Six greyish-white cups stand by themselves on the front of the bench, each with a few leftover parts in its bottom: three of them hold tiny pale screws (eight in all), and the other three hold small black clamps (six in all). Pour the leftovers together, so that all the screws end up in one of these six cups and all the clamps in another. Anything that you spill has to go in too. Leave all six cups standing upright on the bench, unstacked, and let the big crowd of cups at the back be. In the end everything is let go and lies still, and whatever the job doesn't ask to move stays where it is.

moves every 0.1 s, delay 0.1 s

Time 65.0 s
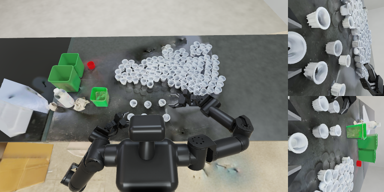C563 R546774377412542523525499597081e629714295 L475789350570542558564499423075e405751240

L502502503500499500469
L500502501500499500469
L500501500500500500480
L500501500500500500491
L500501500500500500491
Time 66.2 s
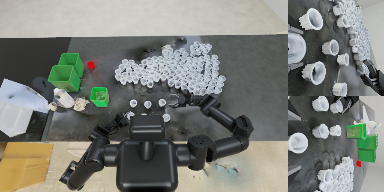C563 R546774377412542523525499597081e629714295 L476784351570542558558516420054e401749243

L505487501514508511490
L506487501514508511490
L508487502514509511490
L509488503514509511490
L510488503514509511490
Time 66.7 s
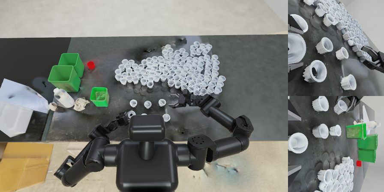C563 R546774377412542523525499597081e629714295 L478779352569543559538547420054e395746248

L511489503514509510490
L512490504514509510490
L512492504514509511490
L513493504514509511490
L512495504513509510490
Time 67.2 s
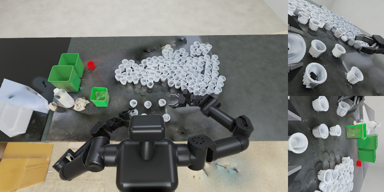C563 R546774377412542523525499597081e629714295 L484775354569543558514571431054e391744256

L508497503508505506490
L506497503506504505490
L507497502507505506490
L508497503508505506490
L506498502506504504490
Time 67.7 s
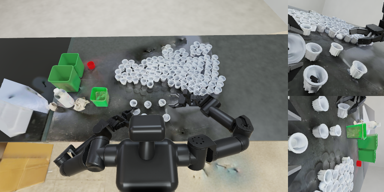C563 R546774377412542523525499597081e629714295 L487774356569543558499581442054e391745261

L506498502507505505490
L506498502510506508490
L506498502509505507490
L503498501504503503490
hold
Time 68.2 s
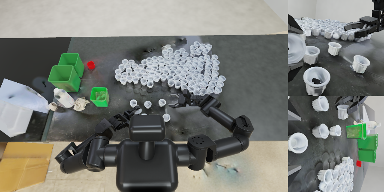C563 R546774377412542523525499597081e629714295 L490774357569542558486587453054e391745265

hold
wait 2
L508503499505504505490
L515506498511507509490
L520506498513508509490
L518505498511507509490
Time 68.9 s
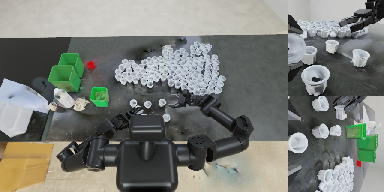C563 R546774377412542523525499597081e629714295 L494776356569543558473590466054e392747267

L513503498507504506490
L511502499508505506490
L510503499510507508490
L506501500507505505490
L504500499508505506490
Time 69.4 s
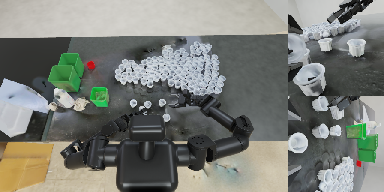C563 R546774377412542523525499597081e629714295 L499777356569543558459589482054e394749271

L503499497512507510490
L503499497513508511490
L502499497513508510490
L502499497513508510490
L503500496513509510490
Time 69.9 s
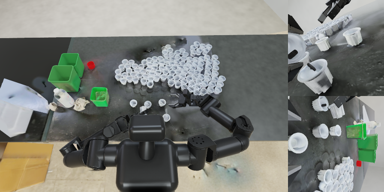C563 R546774377412542523525499597081e629714295 L500778355568544559441580509054e393747274

L503499497513509510490
L502500497513508510490
L502500497513508510490
L502501496513508510490
L502499498508505506490
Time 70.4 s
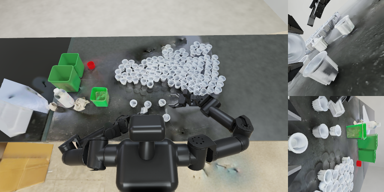C563 R546774377412542523525499597081e629714295 L501778354568543559430562536054e391745277

L502499498
hold
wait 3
L497497500494496495490
L494495500488493490490
L491496499486492489490
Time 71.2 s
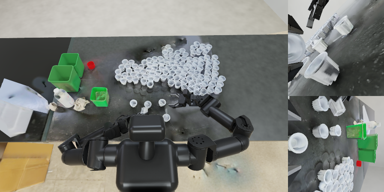C563 R546774377412542523525499597081e629714295 L500777353569543558433568529054e390744276

L490497499486491489490
L489498499487491489490
L489500499486492489490
L489502499486492489490
L489501499487491490490
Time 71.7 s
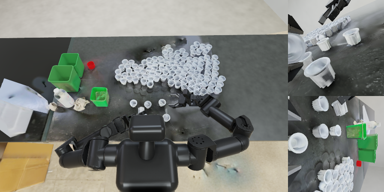C563 R546774377412542523525499597081e629714295 L495776353569543558447585500054e388742271

L489502498486492490490
L490502498486492489490
L489502500487491489490
L489503498486491489490
L489503499486492489490
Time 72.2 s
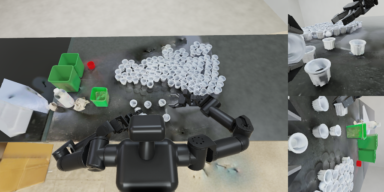C563 R546774377412542523525499597081e629714295 L490776352569543558468590471054e387741266

L489503499487492489490
L489504500487491490490
L489504499486491489490
L490503499486492489490
L489504499486492489490
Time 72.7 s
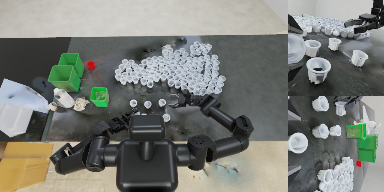C563 R546774377412542523525499597081e629714295 L485778352570543557493584446054e386739262

L489504499487491489490
L489506499487491490490
L490506499486491489490
L490506500486491489490
L490508500486491489490
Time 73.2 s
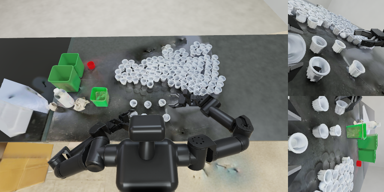C563 R546774377412542523525499597081e629714295 L481779351570542557519567428054e387739256

L491508500486491489490
L491509500486491489490
L492509500486491489490
L493510500486491490490
L494510499486491490490
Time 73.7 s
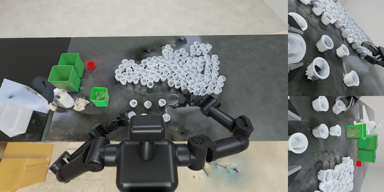C563 R546774377412542523525499597081e629714295 L477783351570542558542540419054e390742251

L495510500486491489490
L496511500487491489490
L497507500492495494490
L498506500492495493490
L498507501488492490490
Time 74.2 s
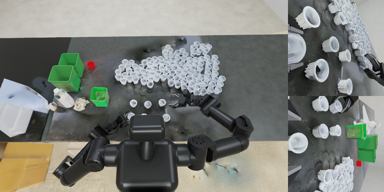C563 R546774377412542523525499597081e629714295 L476786351570541558557516419054e395745247

L498508500488492491490
L498506500491494493490
L498506500495497496529
L499506500498499499529
L499504500500499500521
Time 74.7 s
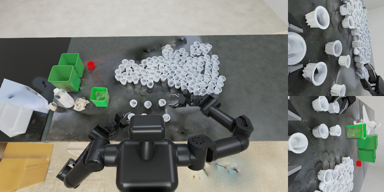C563 R546774377412542523525499597081e629714295 L476790351570542558564499423077e399748245

L500502500500500500505
hold
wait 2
L497488497
L494475495
L492467503
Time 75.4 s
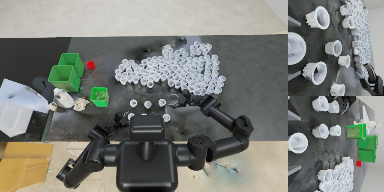C563 R546774377412542523525499597081e629714295 L475785350570542558564498423081e398747246

L492467510500502500500
L495480524501503500500
L497494536502503501500
L499500529
L500499526
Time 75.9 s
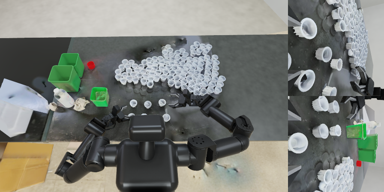C563 R546774377412542523525499597081e629714295 L472778360572542555561499421081e396748254

L500502523501501500500
L500501522501502500500
L500500519
L500499513
L500500509
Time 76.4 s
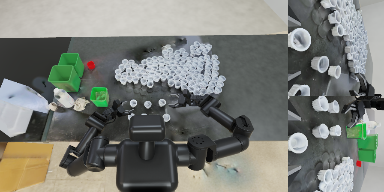C563 R546774377412542523525499597081e629714295 L472779369573542554560499420081e397751263

L500501509500501500500
L500501509
L500500509
L501501508500501500500
L500501508
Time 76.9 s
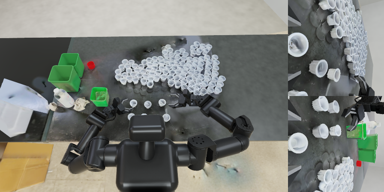C563 R546774377412542523525499597081e629714295 L472780373574542552558499419081e398752266

L500500508
L500500504
hold
hold
hold
